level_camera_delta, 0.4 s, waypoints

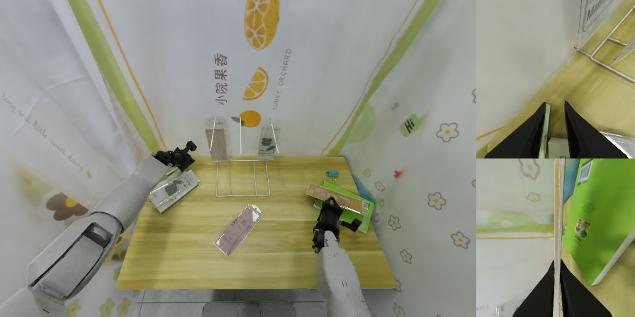R 391 740 350, 47 28 84, -4 96 -29, 7. L -235 778 592, 36 72 59, 66 24 -71, 31. Base. Head 0 53. Camera 828, 0 79 61, 100 0 0

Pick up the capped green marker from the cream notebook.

R531518521493512517493 L465482503487502515501 B500500499
